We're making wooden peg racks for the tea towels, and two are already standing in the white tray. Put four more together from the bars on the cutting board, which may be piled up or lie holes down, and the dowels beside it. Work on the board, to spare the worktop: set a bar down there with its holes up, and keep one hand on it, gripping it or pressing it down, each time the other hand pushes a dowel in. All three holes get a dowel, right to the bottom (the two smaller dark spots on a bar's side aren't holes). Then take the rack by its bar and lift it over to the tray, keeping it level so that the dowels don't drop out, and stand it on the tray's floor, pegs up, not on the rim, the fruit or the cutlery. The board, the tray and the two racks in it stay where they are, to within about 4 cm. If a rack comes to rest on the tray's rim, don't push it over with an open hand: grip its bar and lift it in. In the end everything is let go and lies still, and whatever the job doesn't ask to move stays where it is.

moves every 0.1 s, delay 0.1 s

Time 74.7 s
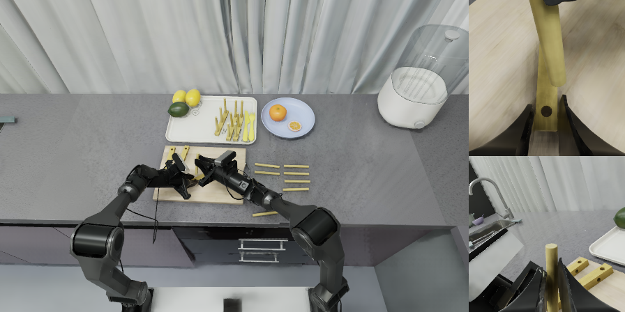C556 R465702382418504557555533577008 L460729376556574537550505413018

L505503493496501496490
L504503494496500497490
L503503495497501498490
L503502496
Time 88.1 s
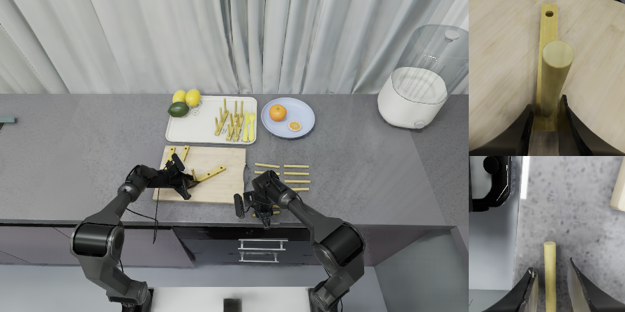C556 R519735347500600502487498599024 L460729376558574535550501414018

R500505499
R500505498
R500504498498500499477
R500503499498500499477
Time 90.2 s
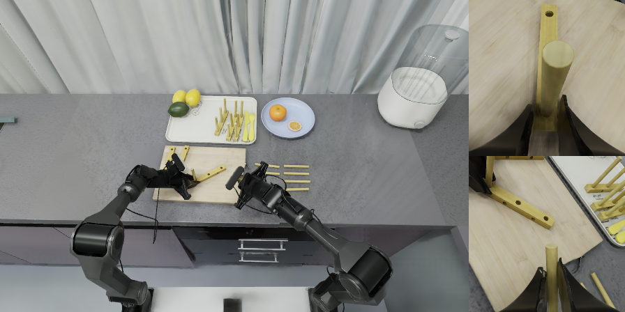C556 R500706367458561567559462571008 L460729376558574535550501414018

R458451530507499553493
R469462521505496539493
R468465518501489538493
R465464518499485541493
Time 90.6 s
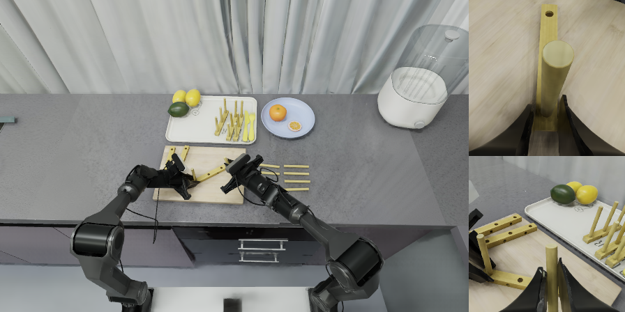C556 R489698378439533572574492567008 L460729376558574535550501414018

R465465523495482544493
R468466525494481542493
R477475522498485532493
R484484518501490523493
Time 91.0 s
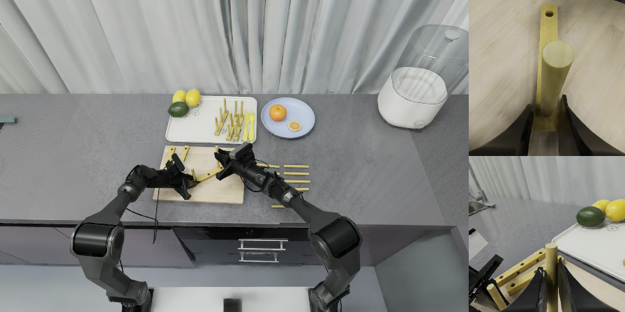C556 R480699388422514561562527574008 L460729376558574535550501414018

R487490507504494515493
R488490499504496512493
R491484496505497510493
R492480494505497510493
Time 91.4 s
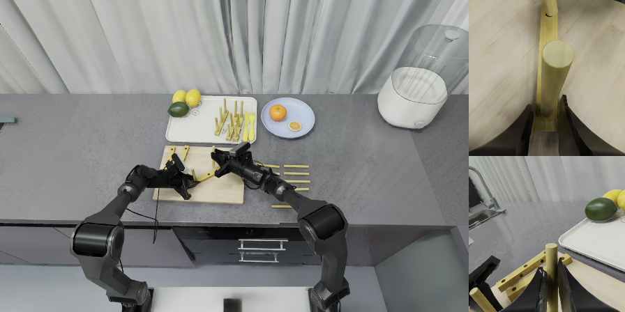C556 R477707391420513558559532574008 L460729376558574535550501414018

R494475494506497510493
R495471495506497510493
R496468495507498510493
R497467496507498510493
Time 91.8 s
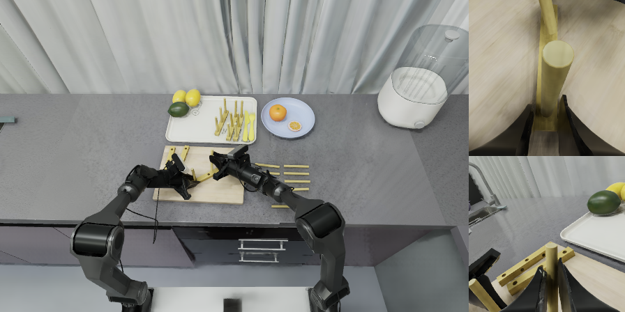C556 R476709390419513557558532574008 L460729376558574535550501414018

R497467496507498510493
R498467496506497510493
R497470496506497509493
R498475496505498507493
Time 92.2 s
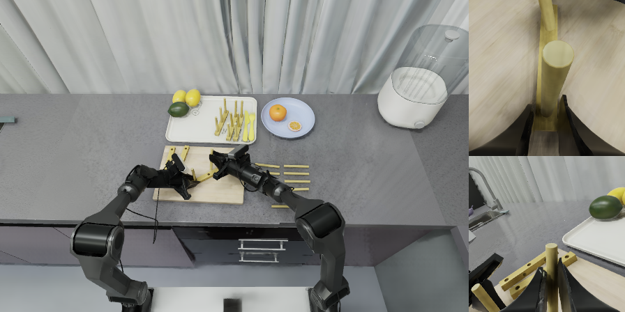C556 R476707390418510557557533575008 L460729376558574535550501414018

R499481497503499505493
R500489499502500503493
R500496500
hold
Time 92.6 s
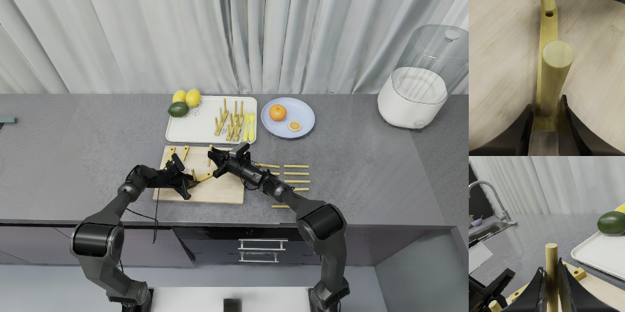C556 R475701389418503556554533577008 L460729376558574535550501414018

hold
hold
R499509498
R499516495501500501493
R498524494
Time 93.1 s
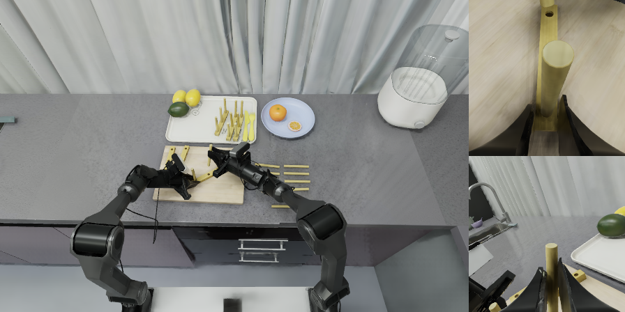C556 R475701389418501557554532578008 L460729376558574535550501414018

R497532494
R498532497
R499529498
R500523498
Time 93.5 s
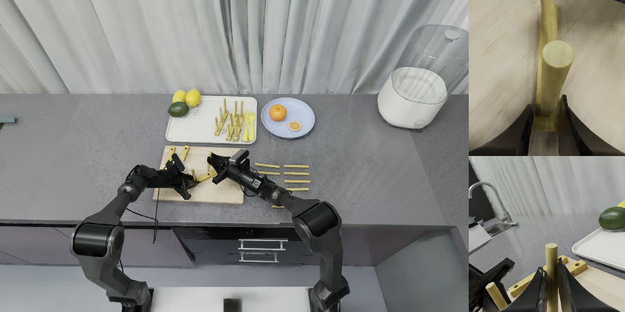C556 R474708387418500557554532578008 L460729376558574535550501414018

R500519499
R500517499
R500516498
R500514498
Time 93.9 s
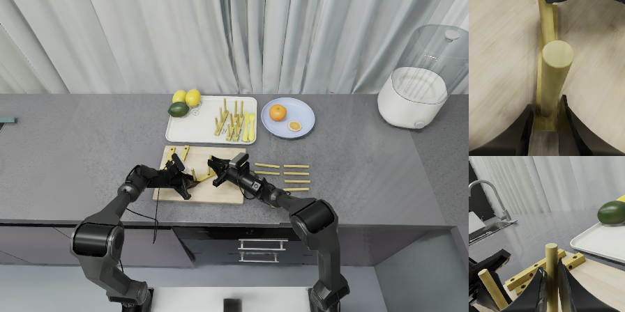C556 R474712387418500557554532578008 L460729376558574535550501414018

R500512498
R500510498
R500509498
R500509498
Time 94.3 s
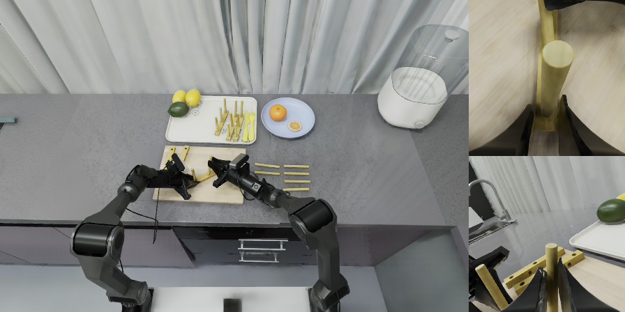C556 R474713387418500557554532578008 L460729376558574535550501414018

R500510498
R500509498
R500506499
R500506500
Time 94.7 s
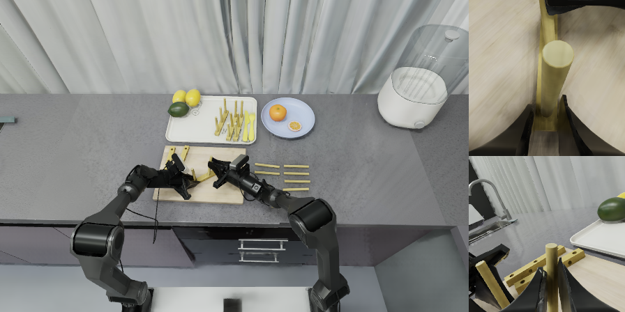C556 R474713386417499556553533578008 L460729376558574535550501414018

R500506500
R501506500
R501506501
R502506502
R503505504
R504505506
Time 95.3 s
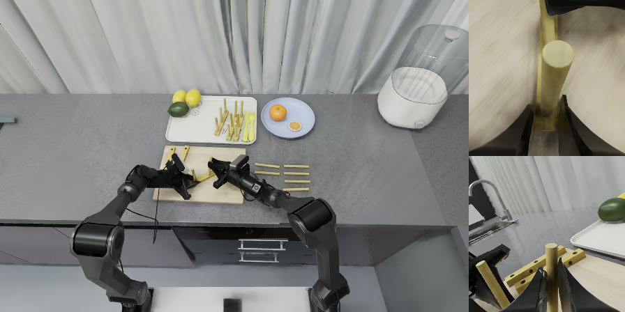C556 R474713386417499556553533578008 L460729376558574535550501414018

R505505507
R505505508
R505505507
R504505506500501497493
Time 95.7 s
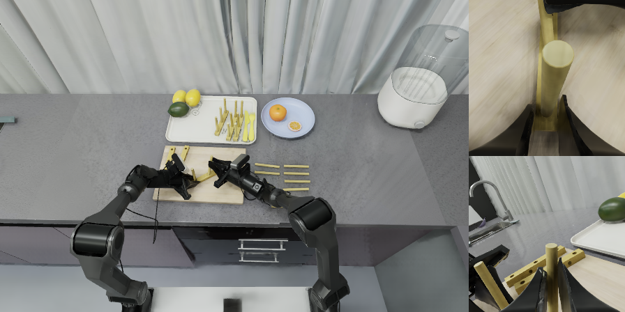C556 R475714387417499556552534579008 L460729376558574535550501414018

R503505505501501496493
R502505504503502495493
R501504503505502494493
R500505502506501494493
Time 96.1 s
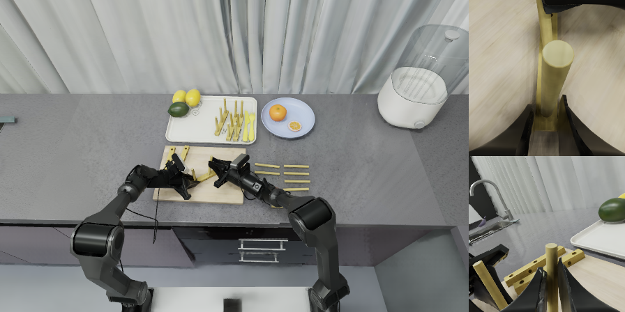C556 R474714387417499555552532579008 L460729376558574535550501414018

R500504502505501494493
R500502501506502494493
R500501500506502494493
R499502499507502493493
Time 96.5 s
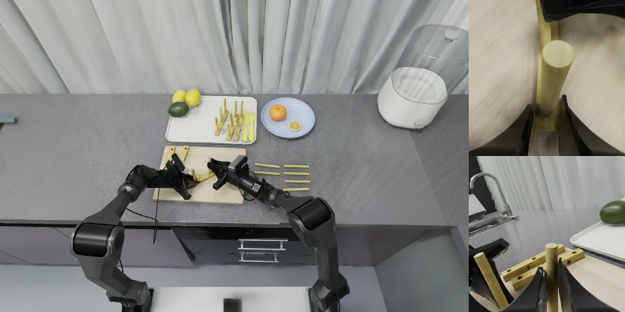C556 R474715386416499555553524581008 L460729376558574535550501414018

R499502498507502493493
R498502498508501493493
R497503497508501493493
R497503496507501493493
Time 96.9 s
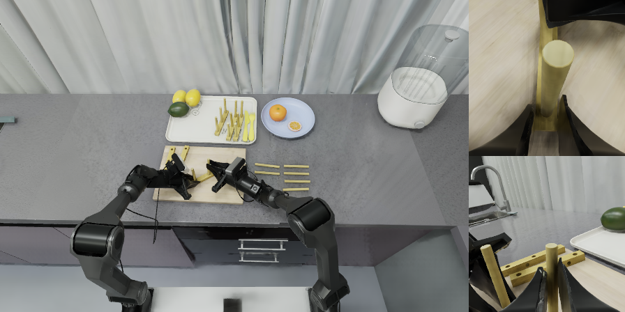C556 R473715385416499554554514583008 L460729376558574535551501414018

R497504496507501493493
R498505497507501493493
R498505496507501493493
R499504498504502495493
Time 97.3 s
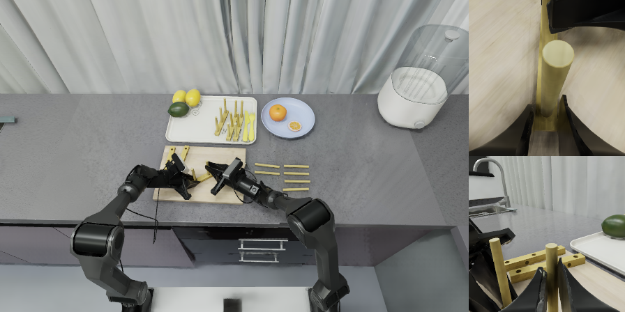C556 R472714384416499554554503584008 L460729376558574535551500414018

R499503499501502497493
R500503500
R500504501
R500504501
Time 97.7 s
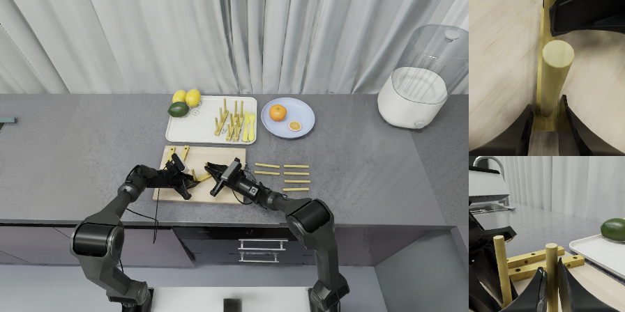C556 R471714384416499555555500584008 L460729376558574535551500414018

R500503501
R500503500
R500503500
R500503500
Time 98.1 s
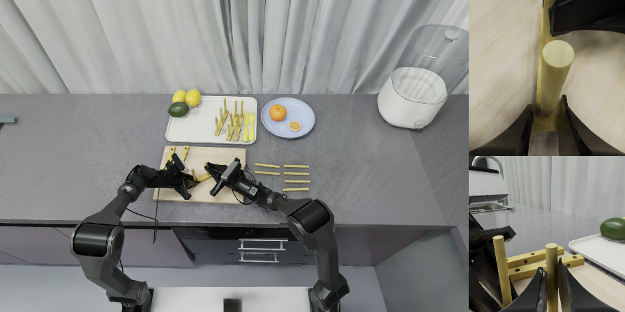C556 R471714384417500555555500583008 L460729376558574535551500414018

R501503500
R501503500
R501503500
R500503500
R500502500
R500502500
R500502500
R500502499
R500502499
R500502500
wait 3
R500501500500500499527
R500501500500500500527
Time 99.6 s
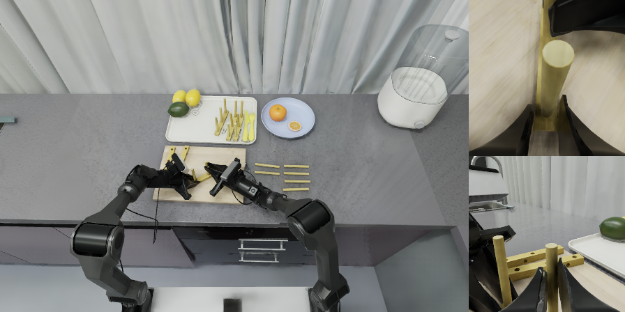C556 R471715384417501556556500583012 L460729376558574535551500414018

R500498500500500500519
R499485499503499504500
R502478495504498505500
R506476492504498505500
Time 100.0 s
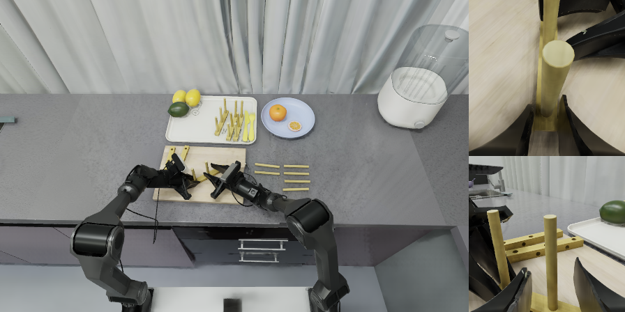C556 R472720383417507556556500583034 L460729376558574535551500414018

R517479490503500501500
R527484491503503496500
R537494497503509485489
R542505504504515474489
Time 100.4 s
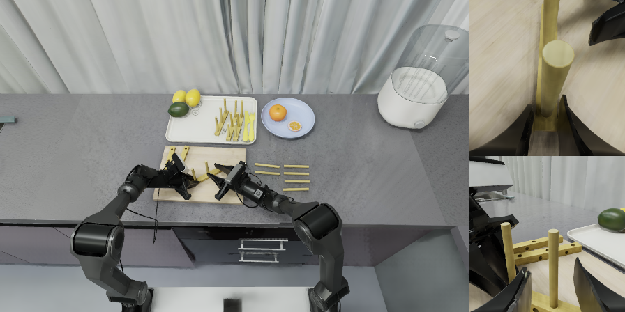C556 R477715380418507556556497583032 L460729376558574535551500414018

R544510507505517464495
R544511508504517459500
R543511506501513457500
R541512502497510456500
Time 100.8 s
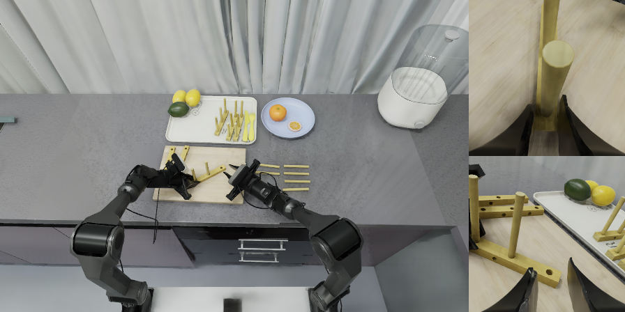C556 R492717381437534570562469572024 L460729376558574535551500414018

R540511501492506457500
R540511499489503457500
R537514496482497458500
R536515495477495461500
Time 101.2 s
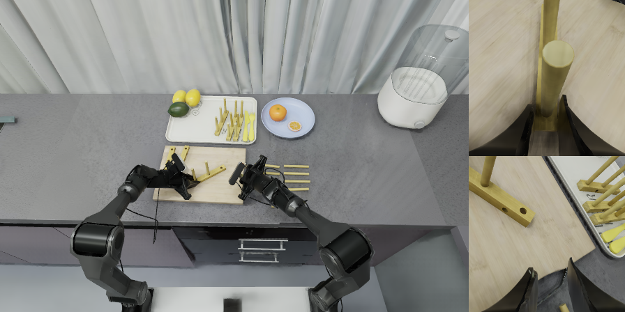C556 R505719381465564568547449572024 L460729376558574535551500414018

R535517495472491464500
R536522496468489467500
R534521502468488473500
R532520506468488478500
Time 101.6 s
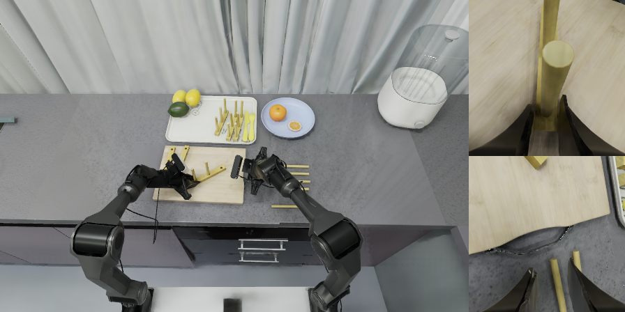C556 R514721382487588545522459588024 L460729376558574535551500414018

R525515510477493486500
R520512512484496491500
R514509505490498494500
R511506497493499496500
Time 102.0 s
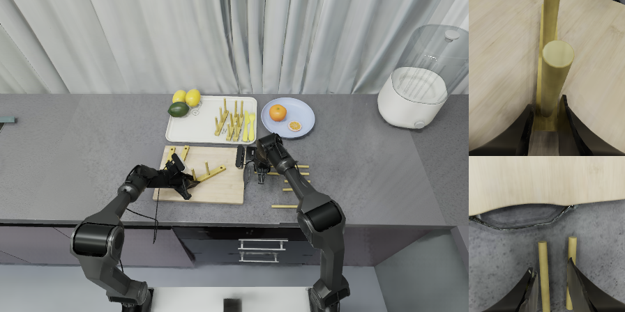C556 R520724388495596527512474596024 L460729376558574535551500414018

R509505491493499496500
R508504490494500496500
R508504490494500496500
R508505490494500496500
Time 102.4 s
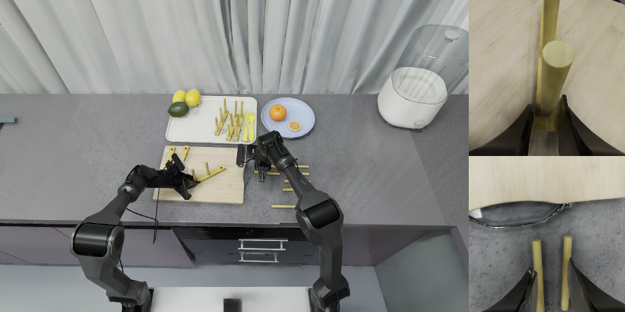C556 R520724389496597525511476596024 L460729376558574535551500414018

R507504492495500497500
R505503495497500498500
R503502498
R502501499
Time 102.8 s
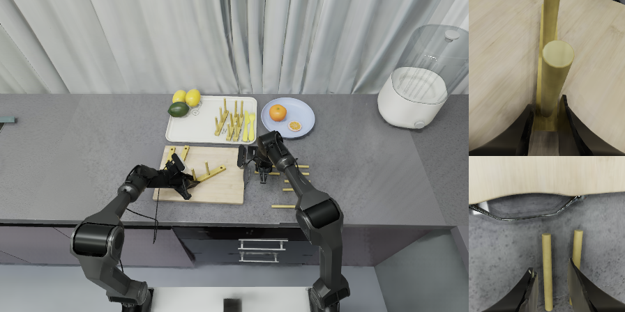C556 R521725387497598521510479597024 L460729376558574535551500414018

hold
hold
hold
R501506500498500499500
R501512501496500498500
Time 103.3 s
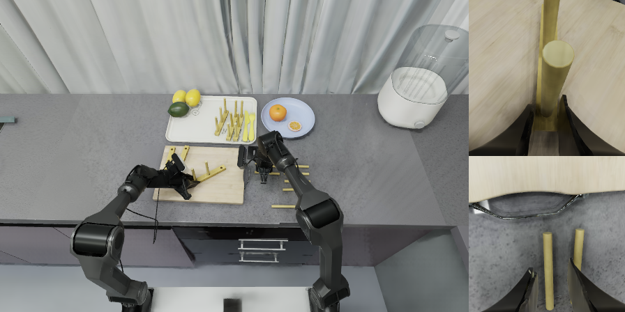C556 R522725387498598521510480597024 L460729376558574535551500414018

R501521502494500498500
R501526504493500497500
R500524503494500498500
R500518502496500498500
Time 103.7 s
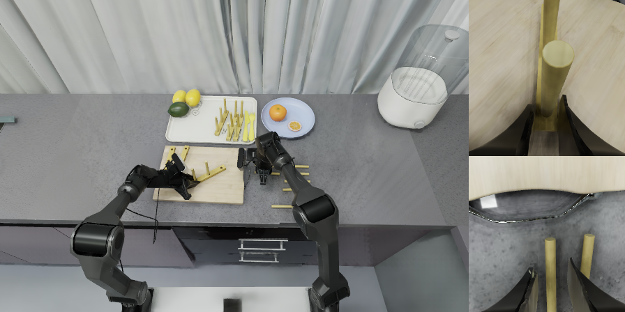C556 R522733388500599514510486598024 L460729376558574535551500414018

R500510500
R499507500
R500506499
R500506499
R500505499498500500477
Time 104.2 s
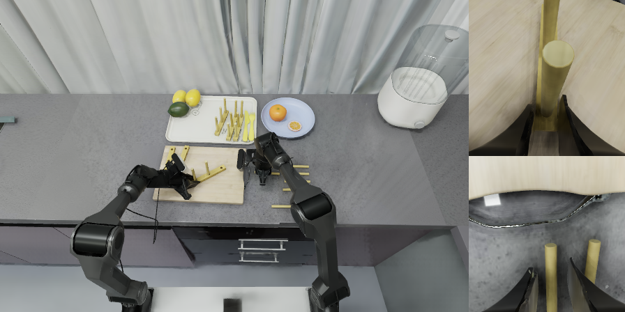C556 R522735388501599513510487599024 L460729376558574535551500414018

R500504499499500500477
R500503499499500500491
R500502499499500500493
R500501499500500500493
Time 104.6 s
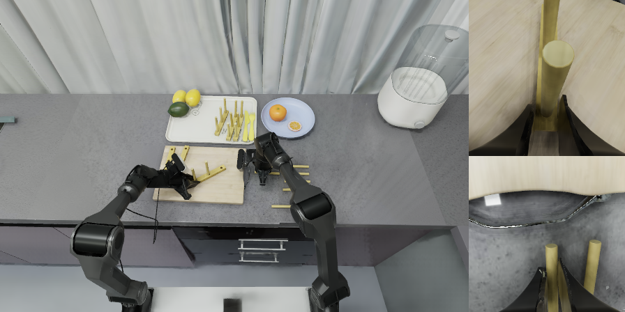C556 R522735388501599512510487599008 L460729376558574535551500414018

R499499499500500500493
R499487502505502502493
R499476504509503503493
R495461512521511508493
R491449520530518511493
R482445520536521518493
R474445516538521523493
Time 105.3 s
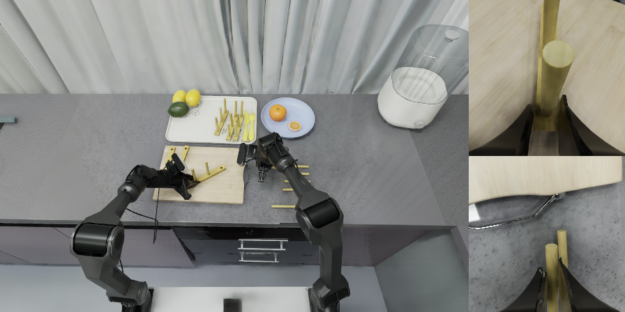C556 R522724392498595532523469592008 L460729376558574535551500414018

R469447511537518530493
R466446509536515535493
R463446507533509541493
R462446506530505544493
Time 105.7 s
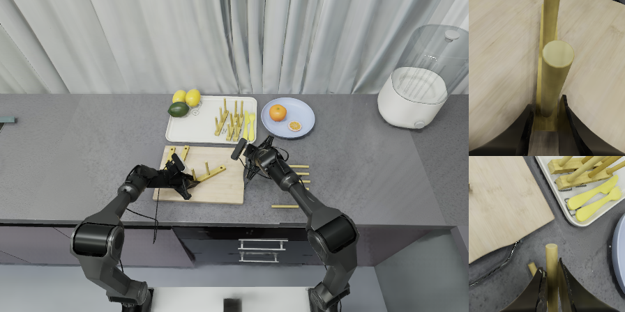C556 R514712393485574565553450568008 L460729376558574535551500414018

R460448503524498548493
R458450499519493550493
R464454501516491544493
R471462499508490538493
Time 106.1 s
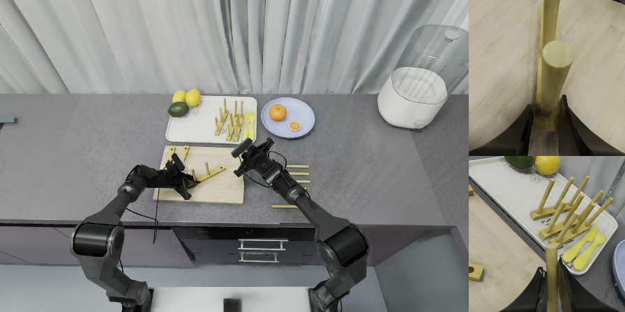C556 R504703394461546580575466556008 L460729376558574535551500414018

R470464496504485540493
R465469492499478543493
R463473490494474546493
R469480494490474542493
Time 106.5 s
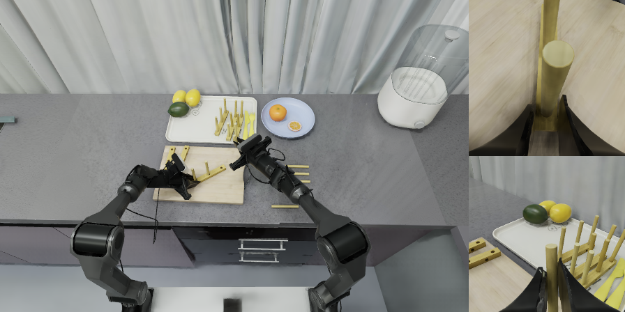C556 R496695395436521574576500565008 L460729376558574535551500414018

R475483497489474537493
R482489501493481527493
R487494503497488520493
R488500498500493513493
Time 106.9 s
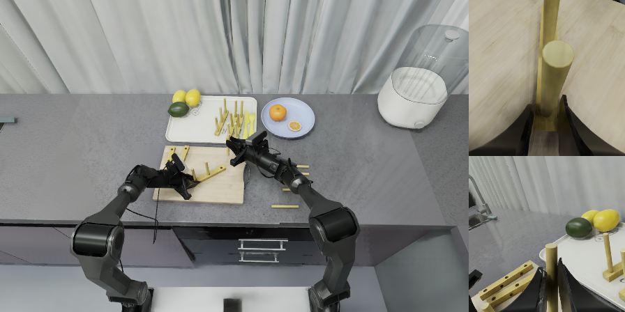C556 R491698397421510560561527575008 L460729376558574535551500414018

R487502495501495510493
R489497493501497509493
R490494492501497509493
R491488492501497510493
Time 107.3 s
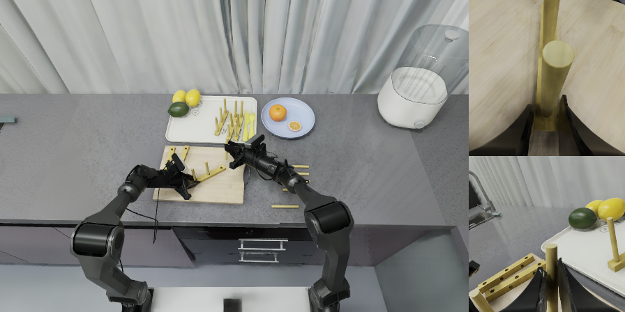C556 R489705398419511558559529576008 L460729376558574535551500414018

R493483494502497510493
R494481494502497510493
R494479494503497510493
R494479494503497510493
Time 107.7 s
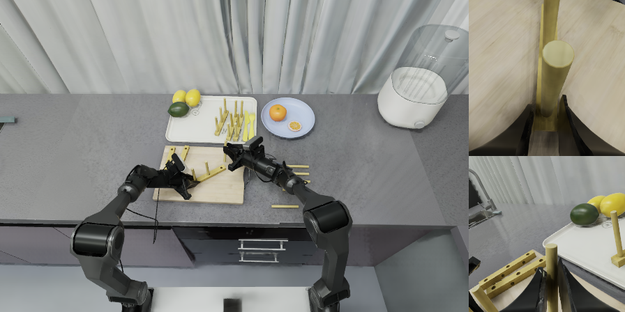C556 R488706397419511558558530576008 L460729376558574535551500414018

R494480494503497509493
R496483495502497508493
R497488496502498505493
R498492497501498503493
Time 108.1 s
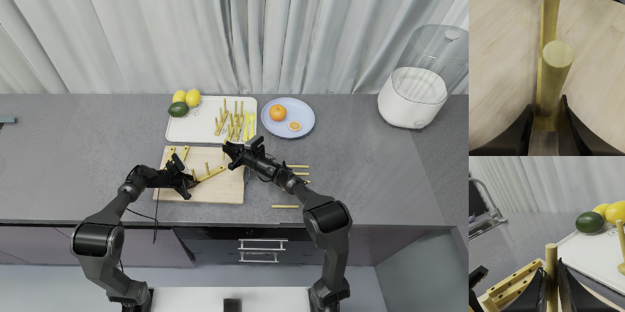C556 R487703396418505557555532577008 L460729376558574535551500414018

R499495499
R499497499
R499497500
R500498500
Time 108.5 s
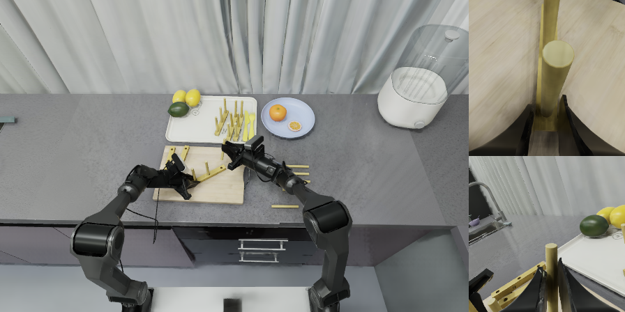C556 R487702396417503556554533578008 L460729376558574535551500414018

hold
hold
hold
R499506497501500501493
